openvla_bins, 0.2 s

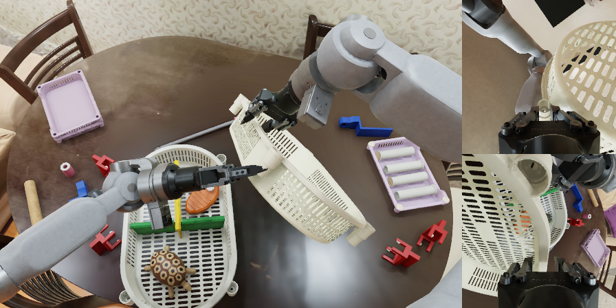R 43 -59 779, -48 29 83, -83 -46 -32, 37. L 58 28 650, 93 -15 -34, 34 -1 94, 19. Camera 1026, 0 -53 -85

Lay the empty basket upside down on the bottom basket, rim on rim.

139 122 108 128 128 128 94 128 128 128 128 128 128 0
